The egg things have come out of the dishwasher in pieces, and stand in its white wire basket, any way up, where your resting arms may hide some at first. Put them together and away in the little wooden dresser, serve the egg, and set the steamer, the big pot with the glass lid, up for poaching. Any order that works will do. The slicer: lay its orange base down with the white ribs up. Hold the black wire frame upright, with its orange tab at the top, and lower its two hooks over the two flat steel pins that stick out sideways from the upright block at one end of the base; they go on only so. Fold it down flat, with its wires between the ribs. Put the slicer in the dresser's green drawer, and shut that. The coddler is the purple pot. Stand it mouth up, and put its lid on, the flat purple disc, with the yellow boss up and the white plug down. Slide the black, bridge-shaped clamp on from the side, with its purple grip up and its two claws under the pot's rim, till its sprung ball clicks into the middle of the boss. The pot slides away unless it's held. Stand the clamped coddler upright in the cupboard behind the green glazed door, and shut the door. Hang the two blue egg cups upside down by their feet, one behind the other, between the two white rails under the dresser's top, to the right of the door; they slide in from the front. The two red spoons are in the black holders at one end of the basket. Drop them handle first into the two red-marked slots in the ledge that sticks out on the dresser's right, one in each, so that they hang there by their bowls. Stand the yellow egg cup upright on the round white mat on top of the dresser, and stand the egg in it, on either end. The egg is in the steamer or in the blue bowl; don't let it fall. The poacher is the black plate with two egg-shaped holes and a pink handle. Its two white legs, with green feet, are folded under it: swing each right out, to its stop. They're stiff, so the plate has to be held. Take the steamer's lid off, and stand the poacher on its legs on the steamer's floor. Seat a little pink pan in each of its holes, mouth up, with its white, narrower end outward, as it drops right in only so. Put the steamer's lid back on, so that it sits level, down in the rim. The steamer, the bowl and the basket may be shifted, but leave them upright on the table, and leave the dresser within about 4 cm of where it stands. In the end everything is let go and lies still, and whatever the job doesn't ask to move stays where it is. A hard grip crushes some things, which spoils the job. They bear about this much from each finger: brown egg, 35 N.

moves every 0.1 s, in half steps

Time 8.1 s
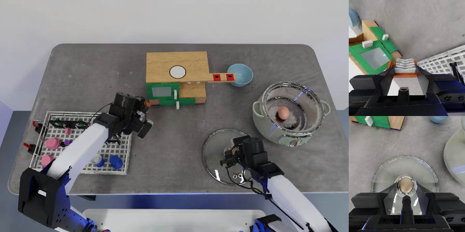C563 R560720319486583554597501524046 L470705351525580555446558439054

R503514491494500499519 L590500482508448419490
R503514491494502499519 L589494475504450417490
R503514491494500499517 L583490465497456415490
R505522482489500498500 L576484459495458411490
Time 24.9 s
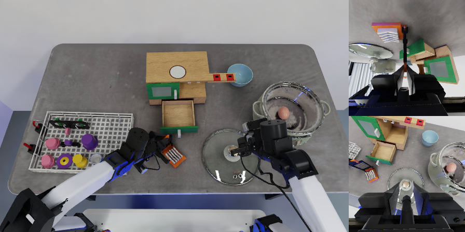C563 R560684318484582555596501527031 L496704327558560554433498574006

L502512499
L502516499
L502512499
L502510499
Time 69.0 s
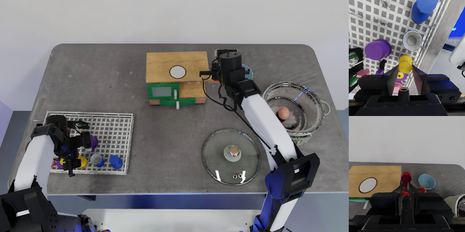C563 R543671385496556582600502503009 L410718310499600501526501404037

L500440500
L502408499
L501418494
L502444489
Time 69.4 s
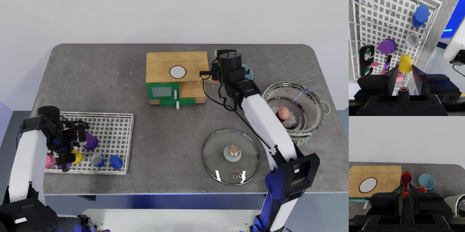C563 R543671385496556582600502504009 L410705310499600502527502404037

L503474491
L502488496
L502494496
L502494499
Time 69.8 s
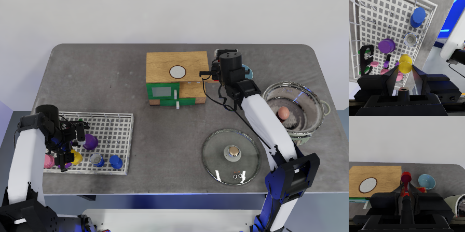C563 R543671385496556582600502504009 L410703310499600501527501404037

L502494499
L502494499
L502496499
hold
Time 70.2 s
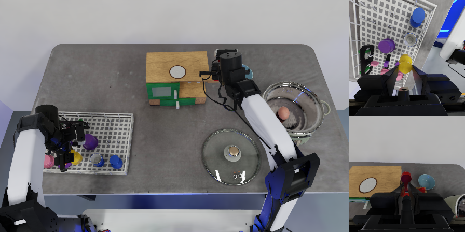C563 R543671385496556582600502504009 L410702309499600501527501404037

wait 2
R500506500
R503512501
R503510501
R501506502
R498508501
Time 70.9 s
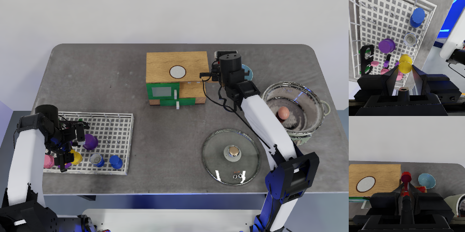C563 R543674385496557582600502503009 L410702309499600501527501404037

R500510500
R500510500
R500508500
R498506501
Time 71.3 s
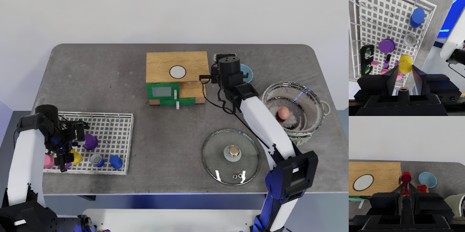C563 R543677385496557582600502504009 L410702309499600501527501404037

R498504501
R500506500
hold
hold
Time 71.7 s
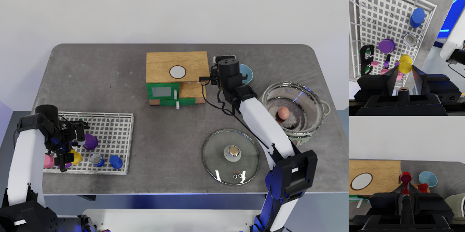C563 R543679385496557582600502504009 L410702309499600501527501404037

R498492501
R500494500
R500496500
hold
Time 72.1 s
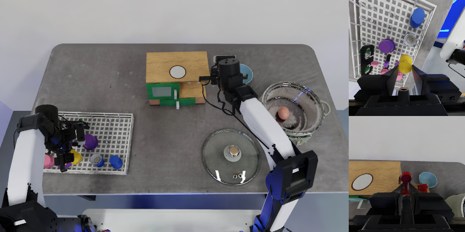C563 R543678385496557582600502504009 L410702309499600501527501404037

hold
hold
R498512501 L519496528510502493490
R498524501 L539492556521502488490
R499530503 L570482588534504479490
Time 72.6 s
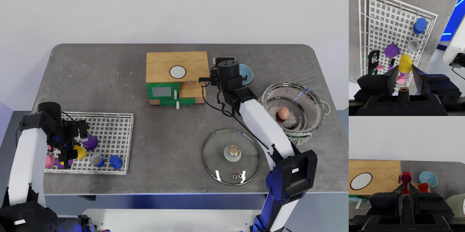C563 R543680385496556583600502504009 L415701315504599509525508403037

R499528503 L588476602541504474490
R499518503 L606464604542506469490
R501510502 L611458598541508464490
R501508502500500500528 L622454586538512459490
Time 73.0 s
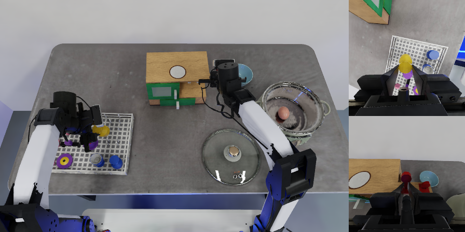C563 R543682385496556583600502504012 L435694333525591532522527406037

R501508502500500500528 L629454578535514459490
R500508500500500500521 L637458566533518456490
R500506500 L642464558530520452490
R501492473 L645468538526524450490
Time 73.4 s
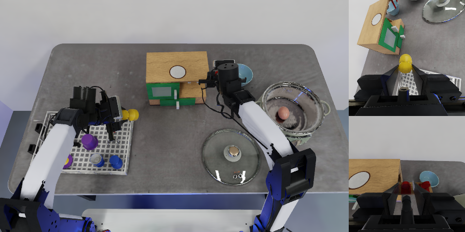C563 R544682385496556583600503504035 L461688343553573543519540410037

R500476447 L650470523525528451490
R484476438492500520500 L644466501520532452490
R469488444487502538500 L637464488519534453490
R454516451473504560527 L601470484514526464490
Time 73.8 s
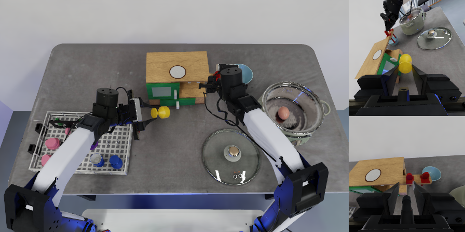C563 R540679375487558580598517503041 L487683342579550536512545412037

R445528455467506572527 L567476488509518474490
R439526454461508578515 L529486497505506487490
R441518453456510577500 L511496502503502493490
R443512449449514574500 L502500506
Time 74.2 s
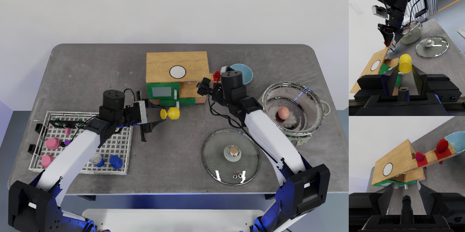C563 R529683367462565566580559489061 L493681340585542532510547412037

R445508445445514572500 L502498506
R449502443443516569500 L500498507
R452498441439516566500 L500498507
R456496436434514563500 L499500506
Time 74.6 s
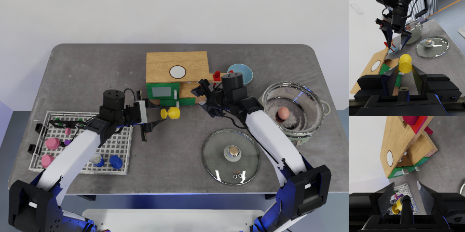C563 R520683357439564547548577458061 L494681340585542532510547412037

R457492435430514560500
R462486434424514555500
R465480432421512552500
R475480442430510543500
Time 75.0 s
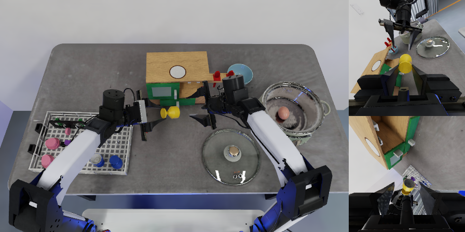C563 R513681346421556525519561423061 L494681341585541533511547413037

R482480452441508534500
R490490471464506518500
R496496483483502507500
R500500493494500502500
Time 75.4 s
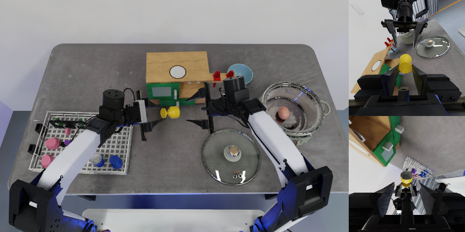C563 R511679342416551518510546412061 L494681341585541533511547413037

R500500493
R499500496
R499500496
R499500496
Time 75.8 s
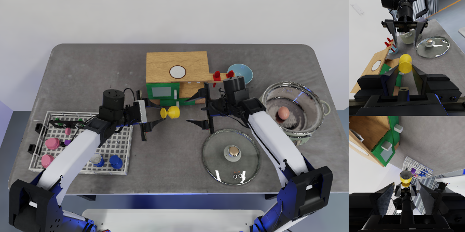C563 R511679341416551517510545412061 L494681341585541533511547413037

hold
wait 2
R481512504
R461526510498502501500
R451536517
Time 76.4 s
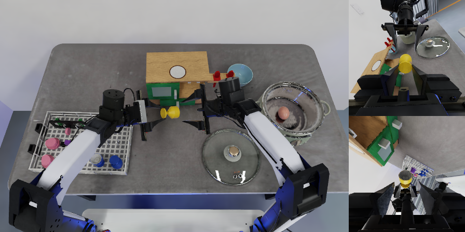C563 R506681341415551516510545411061 L494681341585541533511547413037

R452540521500506500500
R466528518
R480518516
R491508511
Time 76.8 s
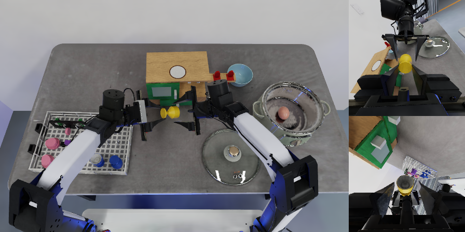C563 R500685343415550517509544411061 L494681341585541533511547413037

R498506508
R500504507502502499460
R500502507502502499460
R500504507502502499460
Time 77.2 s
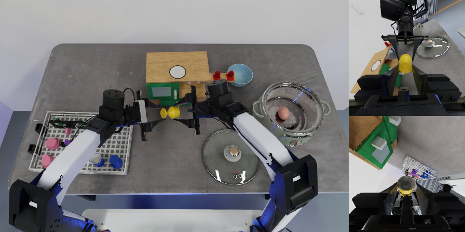C563 R500686343415550517508544411044 L494681341585542533511547412037

R501504504502502499460
R501504504502502499460
R501504504501502497460
R499502503
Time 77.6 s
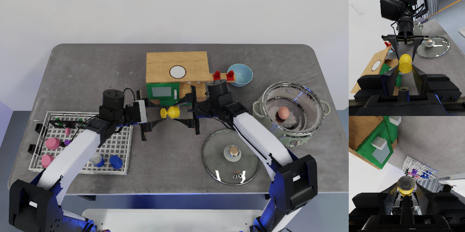C563 R500686343415550517508545411044 L493681341585542533511547413037

hold
hold
hold
hold
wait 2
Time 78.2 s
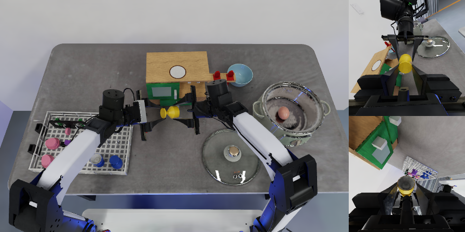C563 R500686344416551518508545411044 L493681341585542533511547413037

hold
L502498499500500500516
L502498499500500500516
L502498499500500500514
R498494494499496506490
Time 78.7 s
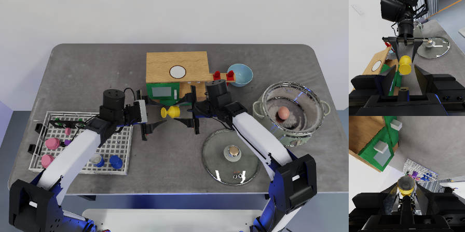C563 R500687345417553520508545411044 L494681341585541533511547413051

R497492492499494506490
R497494495501496504490
R499496498
L473490489
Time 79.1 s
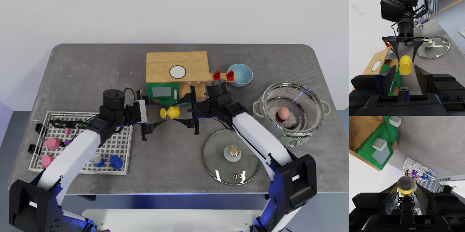C563 R500686344416551518508545411044 L493681341585541533511547413051

L449478482
R504492509526496489490 L425498483488490511500
R508486519553492475490 L416530487475480520500
R515478529573490462490 L400568489462466533508
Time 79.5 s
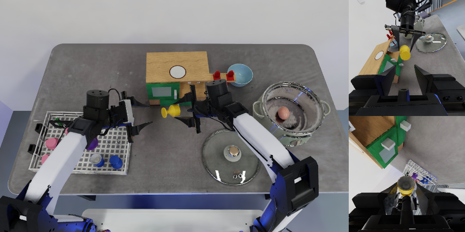C563 R501685346420554526515560421044 L479681338578551537516540410053

R517474532579486456490 L392588487456456542508
R522470536580486450490 L384592473452454550500
R524470535577486447490 L380586459450456551500
R523468540575486443490 L375570438449460552500
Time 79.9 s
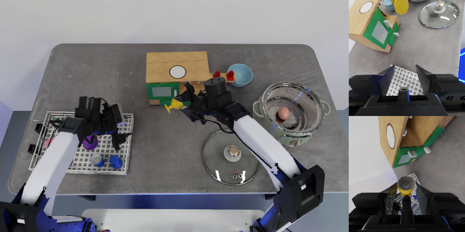C563 R504680352433559546542580458044 L458697333547581535532521408058

R522468546573488440490 L373562425449462552500
R520470554571488437490 L374546409447468554500
R516472559568488434490 L376534398447472554500
R510476568566490430490 L402518410456480545500
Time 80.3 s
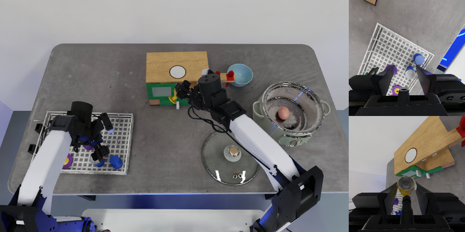C563 R507675361450557565573568496044 L435704318512599512546506412058

R508480572564492427490 L426508425465486534500
R507480570557494424490 L462502458481492518500
R506476569553496422490 L484502480491496508500
R504478558545498428490 L495500493
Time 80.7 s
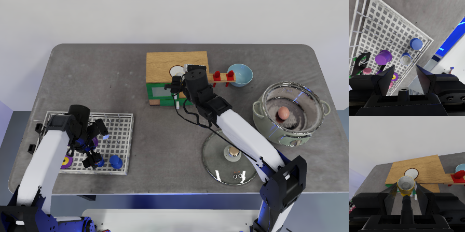C563 R507672373471550582595527517044 L428705311500600502550502413058

R505480550539500434490 L498500497
R506486530525502459490 L499500496
R505490514511504480490
R503492505504502495490
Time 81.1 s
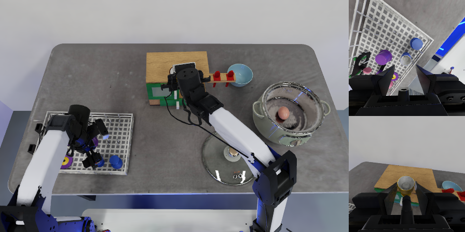C563 R507670378481545588598503520044 L428704311500600502550502413058

R502496503
hold
hold
hold
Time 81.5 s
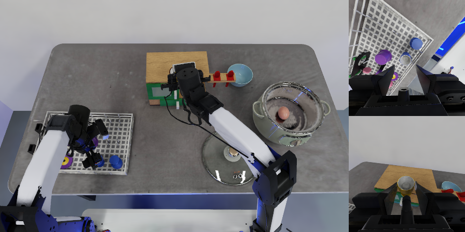C563 R507670378481544588598502520044 L428704310500600502550502414058

R499504527 L499526498
R494508551501504497490 L499552498
R490514563 L498566501
R493516563496500498490 L497566507
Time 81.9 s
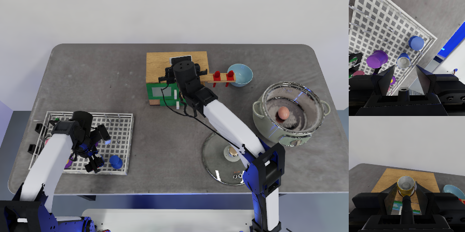C563 R505671387483544588598501518044 L428714309500600500550500414058

R496518539 L498548508
R499520516 L498530508
R498518504 L498514508
R496518501 L498506504
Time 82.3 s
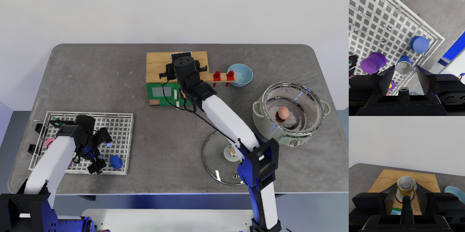C563 R506674391484545588598501518044 L428719309500600501550501414058

R497516499 L499502503499500498460
R497508499 L498502501499500498460
L498502501499500498460
L500502500499500498460
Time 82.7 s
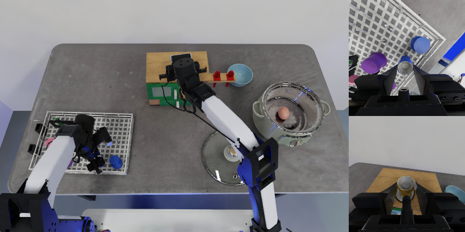C563 R506675391484545588598501518044 L428719310500600501551501414044

L500502500500500500460
L500502500500500500460
R498502501500500500517
R498502501500500500517
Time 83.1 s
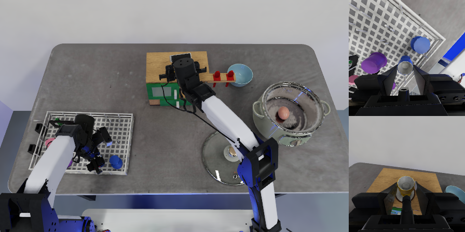C563 R506675391483545588598501518051 L428719310500600501551501414044

R498502501500500500515
hold
hold
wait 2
R506488462 L500478500
